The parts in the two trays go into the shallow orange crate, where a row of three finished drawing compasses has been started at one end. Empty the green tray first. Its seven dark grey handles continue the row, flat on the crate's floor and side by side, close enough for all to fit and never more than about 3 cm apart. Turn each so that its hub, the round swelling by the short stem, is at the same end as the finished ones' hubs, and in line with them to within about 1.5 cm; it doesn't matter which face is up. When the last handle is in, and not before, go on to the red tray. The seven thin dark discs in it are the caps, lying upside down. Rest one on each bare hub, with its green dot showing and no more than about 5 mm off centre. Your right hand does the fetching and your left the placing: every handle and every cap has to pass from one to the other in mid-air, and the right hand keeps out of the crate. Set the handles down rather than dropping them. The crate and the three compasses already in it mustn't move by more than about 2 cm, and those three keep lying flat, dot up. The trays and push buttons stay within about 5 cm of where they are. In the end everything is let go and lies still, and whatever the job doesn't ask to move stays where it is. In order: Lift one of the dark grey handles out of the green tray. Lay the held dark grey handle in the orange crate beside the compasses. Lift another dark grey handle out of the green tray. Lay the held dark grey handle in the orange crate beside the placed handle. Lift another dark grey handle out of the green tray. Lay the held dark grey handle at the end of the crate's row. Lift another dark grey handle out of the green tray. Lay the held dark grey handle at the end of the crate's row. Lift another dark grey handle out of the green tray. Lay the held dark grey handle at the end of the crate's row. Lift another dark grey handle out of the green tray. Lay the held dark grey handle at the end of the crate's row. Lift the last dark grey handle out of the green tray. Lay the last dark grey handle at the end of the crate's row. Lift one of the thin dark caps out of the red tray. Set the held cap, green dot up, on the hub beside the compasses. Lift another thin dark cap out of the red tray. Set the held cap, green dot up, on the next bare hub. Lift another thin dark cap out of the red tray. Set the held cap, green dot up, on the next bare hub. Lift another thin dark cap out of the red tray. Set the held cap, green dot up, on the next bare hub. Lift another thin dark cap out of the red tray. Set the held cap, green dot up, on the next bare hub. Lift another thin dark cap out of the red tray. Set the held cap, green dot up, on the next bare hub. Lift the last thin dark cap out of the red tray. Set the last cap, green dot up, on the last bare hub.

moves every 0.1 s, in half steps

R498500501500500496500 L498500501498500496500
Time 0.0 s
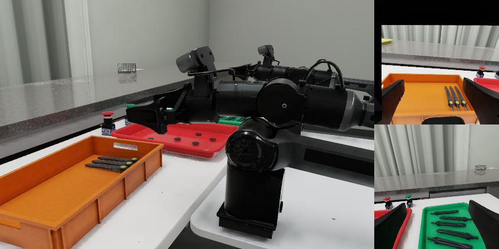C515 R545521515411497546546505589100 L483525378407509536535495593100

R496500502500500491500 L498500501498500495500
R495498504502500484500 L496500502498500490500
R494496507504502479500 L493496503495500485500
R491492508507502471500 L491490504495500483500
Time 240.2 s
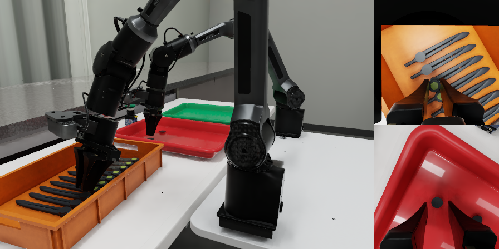C515 R475564463485599497490502600031 L454563374473593475434501575020

R504526498 L498516496
R504526498 L499514498
R504526498 L499514498
R504524498 L498514496
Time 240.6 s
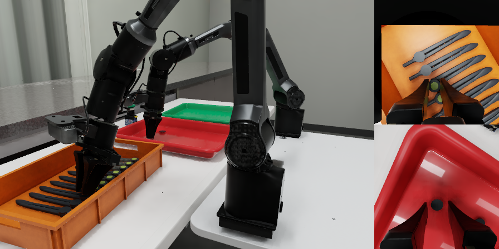C515 R475566463485599497490502600031 L454565374473593475434501575020

R505524498 L498512496
R505520498 L499508498
R505516498 L501506497
R505514498 L501504497
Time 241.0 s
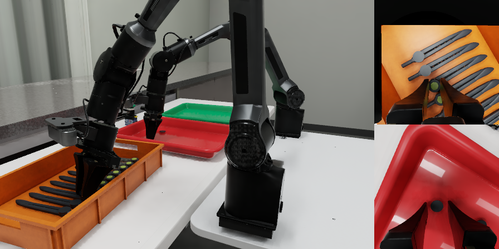C515 R475567463485599497490502600031 L454566374473593475434501575020

R505514498 L501504497
R505512498 L501504497
R503508497 L501504497
R503506497502500499483 L499502498502498499514
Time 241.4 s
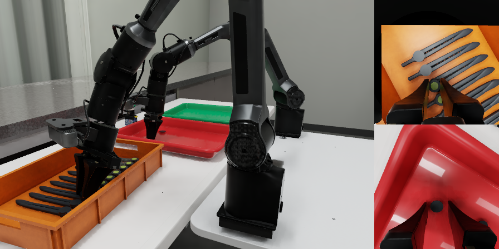C515 R475568464485599497490501600027 L454566374473593476434500575022

R503506497502500499483 L499502498502498499505
R503506497500500500492
R504504498499502498495
R504504498499502498495
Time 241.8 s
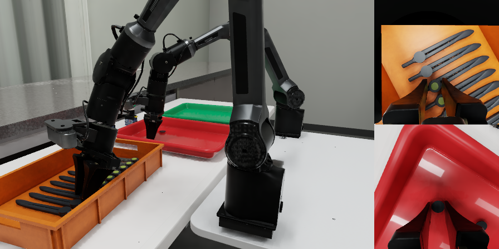C515 R475568464485599498490501600020 L454567374473593476433500574025

R504504498499500498495
R504504498500500500505
R502504499
R502504499
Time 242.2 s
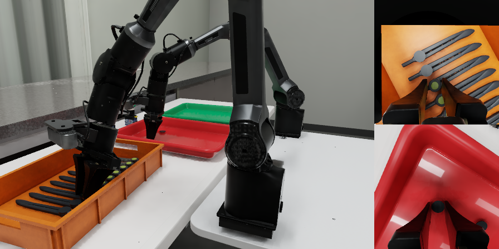C515 R475568464484599498491501600020 L454567374473593476433500574025

R503504501
R503504501
hold
hold
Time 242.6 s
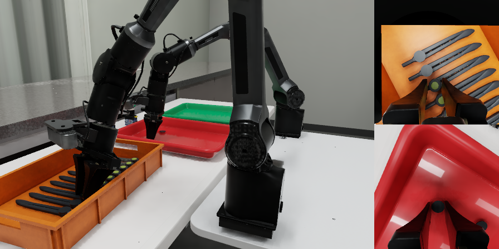C515 R475568464484599498491501600020 L454567374474593476433500574025

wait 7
R503490501 L498482501
R503476501 L500464500
R507462501489498500500 L502436504504498500500
R511446500479498503500 L505414507508494499500
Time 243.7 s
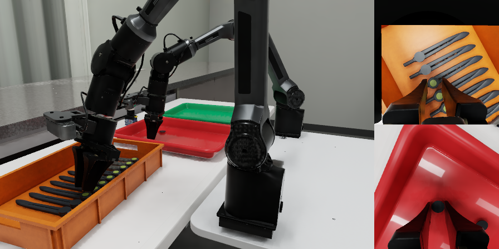C515 R476568463485599496490503599020 L454561375474594478433499574025

R514422498468496507500 L519408522521492493500
R512402501463496514500 L532410538532492488500
R513388501460496518500 L546422556541494484500
R515386495456496519500 L553430566545496483500
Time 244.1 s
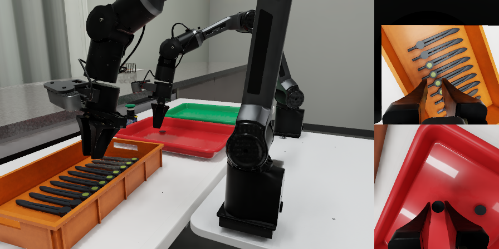C515 R481557463483596477489522597020 L459547380481598492429492569025

R520392491457496521500 L555442570545498483507
R526398489458496518500 L554448573543500483507
R519418489468496516500 L540462557532500488500
R519422487468496516500 L541462558533500490500
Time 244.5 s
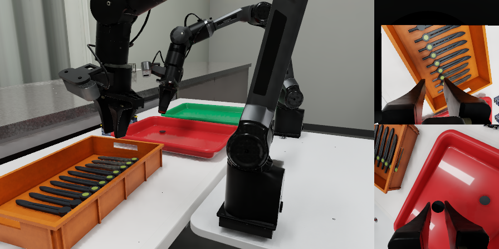C515 R485546462477588459486538591020 L467540389490599512427485567031

R526420484463496516500 L543460564536498488500
R522428486467498514500 L538466557532498488500
R525422482465498515500 L542466560536498487500
R529420481464498518500 L549462566538498483500
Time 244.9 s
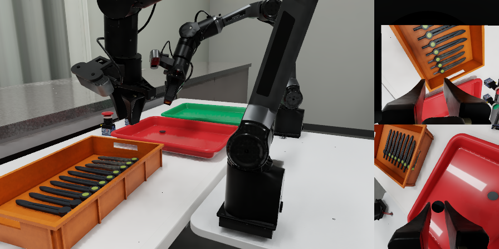C515 R490538462471580447484550585020 L473535397495596527426478564031

R524426481468498516500 L542466560533498486500
R526422475463498516500 L547466562536496482500
R530416474460498518500 L553464566539496480500
R526426475465498515500 L548468560534498483500
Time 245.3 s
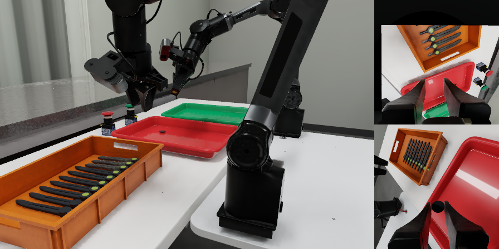C515 R495530460466570437481560577020 L479530405500591542424472559031

R528418470461498515500 L550462563538498481500
R534412468458498514500 L555456570541498480500
R528418470462498512500 L550462563538498481500
R533408466458500514500 L555454570541498478500
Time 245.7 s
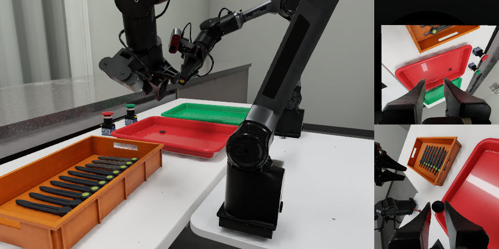C515 R500522457461558429478570568020 L485525412505583556422468554031

R540396461452500515500 L560446576546500475500
R548380455447502514500 L567434582552500473500
R549370452444502516500 L569428583555500471500
R546370449442502512500 L569420579554500470500
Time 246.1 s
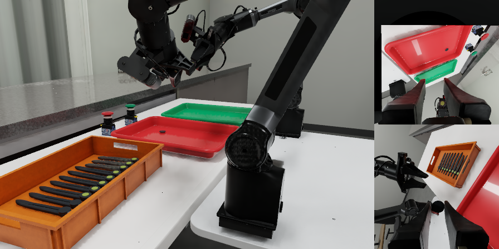C515 R508509452454540421476580555020 L494517422512568572420464548031

R545370448440502509500 L568416575556500469500
R534388444443500505500 L564412570556500469500
R526404445449500503500 L559412564554500468500
R511428460460500502500 L541428548543498473500
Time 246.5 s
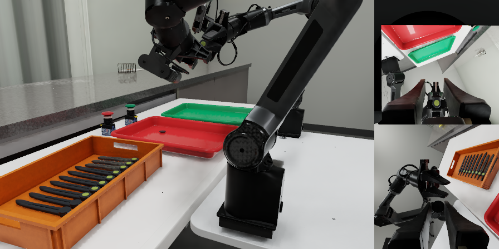C515 R514497444451522416476589538020 L504508430520549585417462541031

R501446478472498501500 L531432541539496474500
R495458489479498503500 L528434538537498475500
R496462491482496504500 L529434535537498475500
R496462491482496504500 L524438531533498477500
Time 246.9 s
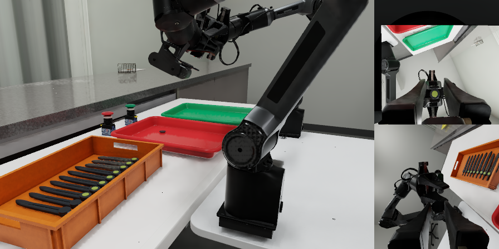C515 R514495443450519416477591534020 L508502434522537590415462536031

R496462491485496505500 L518444525531498476500
R499466492486494504500 L514448522527498477500
R499474494491494504500 L513452520525500478500
R500484496495496502500 L513454519523500479500
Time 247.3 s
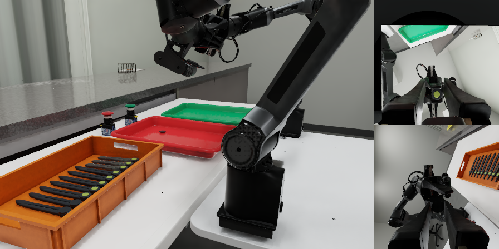C515 R514491442451513414475593529020 L510498437523529593414462534031

R497494499 L512454517523500479500
L512454517523500479500
L509454516523500479500
L506458515521498482500
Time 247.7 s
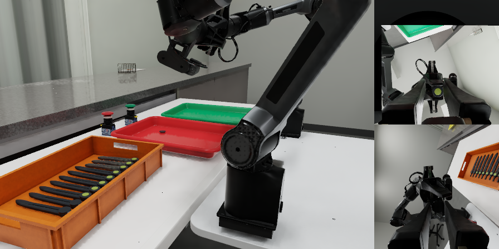C515 R514491442451513414475593528020 L512496438525524594413463532031

L505464511519498483500
L502468510514498483500
L501468508514500483500
L503468507514500483500
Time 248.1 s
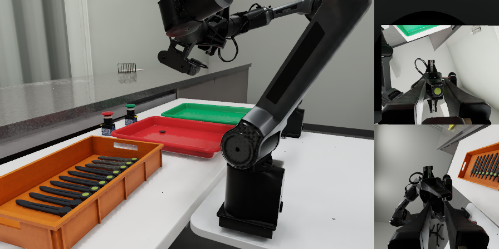C515 R514491442451513414475593528020 L512496438524523594413462531031

L503468507514500483500
L503470507513500485500
L502476505510500487500
L500486504507500490500
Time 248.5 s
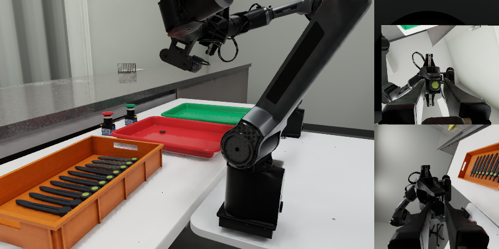C515 R514491442451513414475593528020 L512493439524517595411465529031

L499492503504500494500
hold
hold
hold
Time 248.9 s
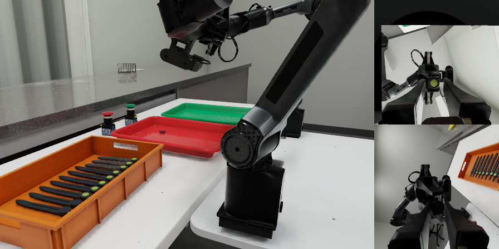C515 R514491442451513414475593528020 L512492439525515596410467528031

hold
L502500504
L502500505
L502498510
L500498511500500500500
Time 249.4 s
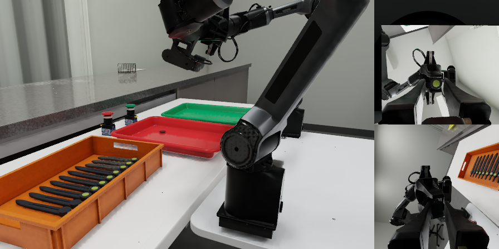C515 R514491442451513414475593528020 L513492440527515595410467530031

L497496512
L497494512
L496492511
L496490511
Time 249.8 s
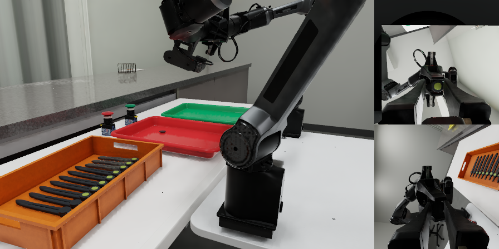C515 R514491442451513414475593528020 L514493441527515595410468531031

L495490509
L494490507
L495492504
L495492502
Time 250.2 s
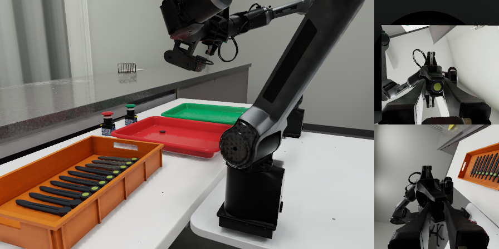C515 R514491442451513414475593528020 L514492442527515595410468530031

L495492502
L495492502
L495494502
L496496502
L498498501501500502483
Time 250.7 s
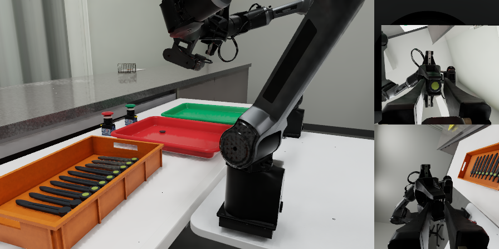C515 R514491442451513414475593528020 L513492443526515595410467530028

L498498501500500500483
L500500500500500500491
L500500500500500500495
L500500500500500500495
L500500500500500500495
L500500500500500500505
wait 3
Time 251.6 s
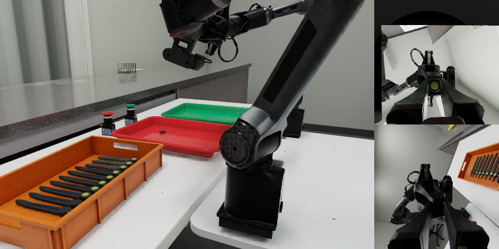C515 R514491442451513414475593528020 L513491443526515595410467529020

R500500500500500500514
R500500500500500500511
R500500500500500500506
hold
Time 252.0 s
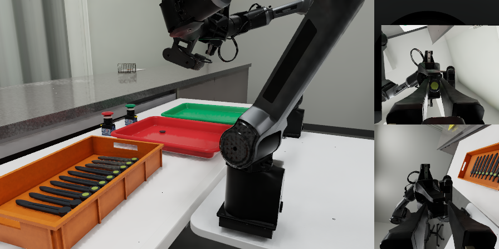C515 R514491442451513414475593528030 L513491443526515595410467529020

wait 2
R501502506504500498500 L493514490495498504500
R502504514508500499500 L489528481488496507500
R499510527515502495500 L481550467480492513500
R497516532519502494500 L475568454472490517500
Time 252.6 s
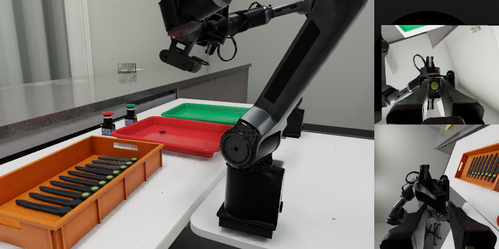C515 R513491445451518415476591533030 L511495440523522595411465529020

R500514524515502494500 L484556463479494511500
R493522525516502491500 L481560462474494511500
R485532531519504489500 L478564459470494511500
R482532530519504489500 L480562461470496511500
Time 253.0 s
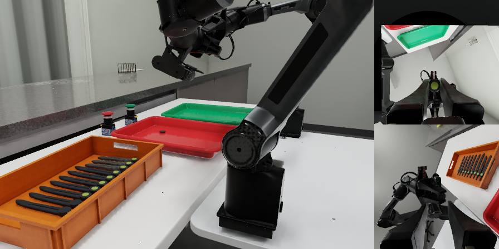C515 R513495448452528417479588542030 L507504434517536592413462531020

R476544535523504488500 L472568460466496513500
R469554538528504485500 L464572459462496512500
R472544532523504488500 L468556468470498511500
R471550533525504487500 L460556468466498513500
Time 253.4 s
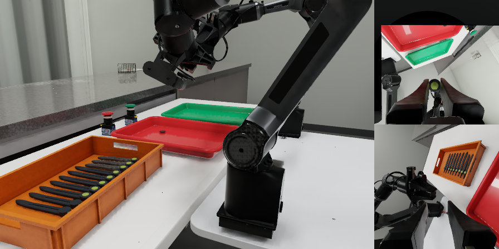C515 R509502453454542421484583553030 L503512429514552584415462537020

R465556535527504486500 L451560463463498514500
R472544530521506489500 L458550468468498512500
R470548531524506490500 L454552459466496513500
R467550534526506491500 L446554452463496514500
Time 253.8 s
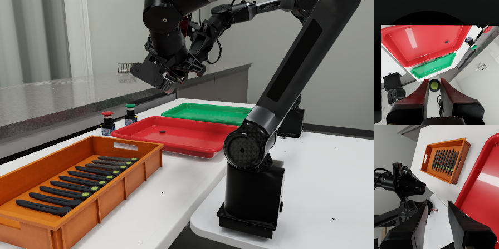C515 R505509456459554427489577563030 L497519424511565575417464544020

R468542532523506492500 L452548456467496514500
R468546532525508493500 L449550448465496515500
R464548533529508492500 L443552440463496516500
R466542532526508495500 L447546445466496517500
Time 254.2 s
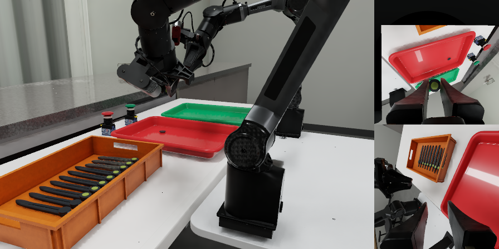C515 R502517460464565434494569572030 L491525417507578563419467549020

R463544536529508496500 L445544439464496518500
R462548538531508495500 L440544432462496519500
R466540537530508498500 L442540438465496520500
R465542539530508498500 L439540431463498521500
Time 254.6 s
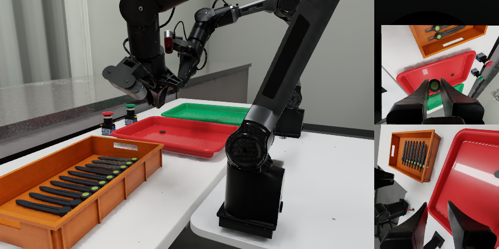C515 R499525463469576443498560580030 L485531410503587549421471554020

R462544543532508499500 L434540424459500522500
R464538538529508501500 L439534431463500521500
R463540540530508500500 L436532428461500521500
R462542543533506501500 L431532421460500524500
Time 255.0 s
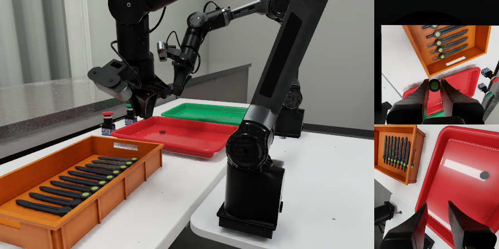C515 R495534467474584453502549587030 L478535401499594534423477560020

R464534542531506502500 L436530428464500522500
R465536544534506503500 L431530423461502526500
R464536547534506503500 L429530418459502527500
R465530544533506505500 L431526423461502526500
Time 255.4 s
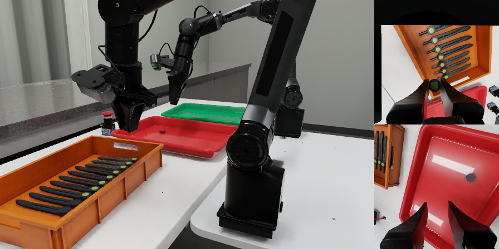C515 R492542471480591465505537593030 L471540393494598518424484563020

R464530547533504505500 L431528421459504527500
R463532549536504506500 L428530416457506527500
R465526546534502507500 L432526420461506526500
R465526546534502507500 L435532422459508527500
